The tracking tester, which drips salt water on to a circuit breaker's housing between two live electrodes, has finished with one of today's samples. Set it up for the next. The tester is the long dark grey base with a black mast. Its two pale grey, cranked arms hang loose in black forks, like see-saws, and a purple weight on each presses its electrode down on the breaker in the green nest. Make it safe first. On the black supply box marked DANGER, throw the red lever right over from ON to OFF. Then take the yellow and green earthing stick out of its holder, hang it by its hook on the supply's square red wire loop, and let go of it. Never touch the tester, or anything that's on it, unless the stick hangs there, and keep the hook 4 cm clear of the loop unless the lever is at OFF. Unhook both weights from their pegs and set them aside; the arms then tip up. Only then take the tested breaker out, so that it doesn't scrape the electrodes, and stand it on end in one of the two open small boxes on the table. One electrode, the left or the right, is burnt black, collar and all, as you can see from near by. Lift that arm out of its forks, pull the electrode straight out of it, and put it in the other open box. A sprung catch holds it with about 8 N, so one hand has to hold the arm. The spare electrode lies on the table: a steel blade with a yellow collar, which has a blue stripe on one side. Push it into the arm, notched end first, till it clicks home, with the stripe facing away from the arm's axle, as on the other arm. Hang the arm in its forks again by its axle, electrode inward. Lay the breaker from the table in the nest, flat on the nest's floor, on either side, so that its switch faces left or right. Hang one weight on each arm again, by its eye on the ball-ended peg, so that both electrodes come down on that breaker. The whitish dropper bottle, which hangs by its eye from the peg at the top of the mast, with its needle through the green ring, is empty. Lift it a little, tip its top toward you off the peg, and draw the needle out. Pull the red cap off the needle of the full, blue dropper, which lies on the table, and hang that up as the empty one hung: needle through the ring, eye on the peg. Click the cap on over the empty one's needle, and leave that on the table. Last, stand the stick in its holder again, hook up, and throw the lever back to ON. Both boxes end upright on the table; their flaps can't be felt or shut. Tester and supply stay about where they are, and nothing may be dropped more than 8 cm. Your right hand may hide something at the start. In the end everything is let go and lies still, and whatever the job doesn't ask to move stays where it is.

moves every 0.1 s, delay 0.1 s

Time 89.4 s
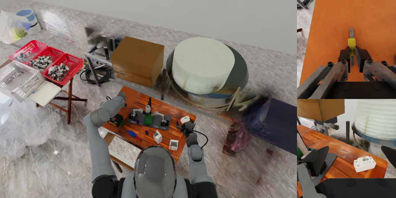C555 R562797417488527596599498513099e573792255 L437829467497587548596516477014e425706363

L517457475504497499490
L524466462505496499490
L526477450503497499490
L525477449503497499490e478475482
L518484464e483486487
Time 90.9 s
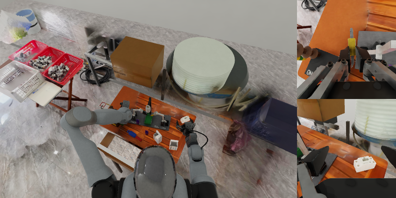C555 R562797417488527596599498513099e573792255 L450803437491580559598517493014e410681350

L506495486501499499490
L505495487
L505496486501499500490
L506495486501498500490
L505496489
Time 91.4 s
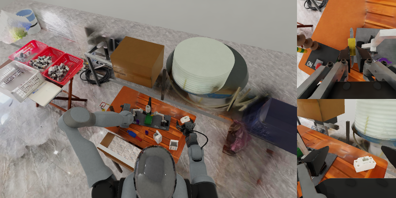C555 R562797417488527596599498513099e573792255 L452800430489579560599517496014e409679349

L505496489e494500496
L504496488501499499490e493501496
L506497486
L506497486
L506496487500499499490
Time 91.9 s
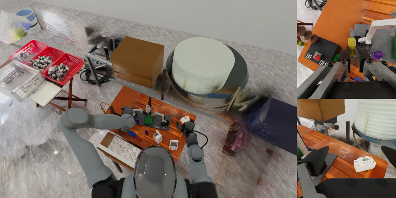C555 R562797417488527596599498513099e573792255 L454798424489579561599516497014e407678348

L506496486
L506497486501499499490
L504497489
L504499489
L505498488500499500490
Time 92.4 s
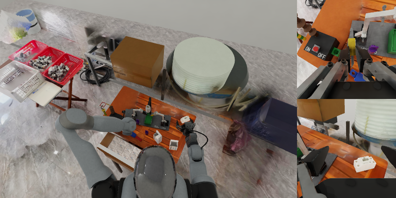C555 R562797417488527596599498513099e573792255 L457797418489578561599514499014e407677347

L507499486500498499490
L508498486
L507499486
L507499486500500499490
L507499486
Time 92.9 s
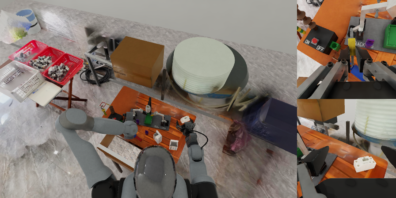C555 R562797417488527596599498513099e573792255 L459796411488578561599513502014e407677346

L506499489500499500490
L506500490500499499490
L508502489e499506502
L508504486499499499490
L508504485
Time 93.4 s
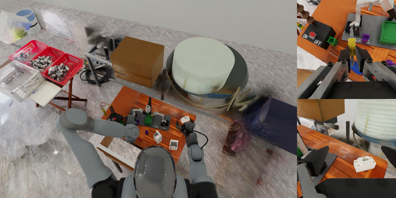C555 R562797417488527596599498513099e573792255 L462796405488578561599512504014e407677347

L508502487499500499490
L508503486498500499490
L509503487
L507503490500499499490
L507505490e501509505
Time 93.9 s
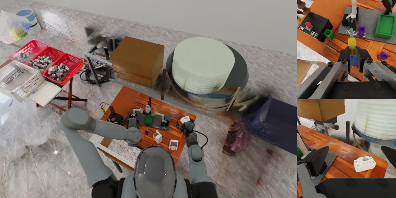C555 R562797417488527596599498513099e573792255 L466797399489579560599510506014e408679349

L509506489498500499490
L511507488
L510506490499499499490
L510507488
L510507489498500499490
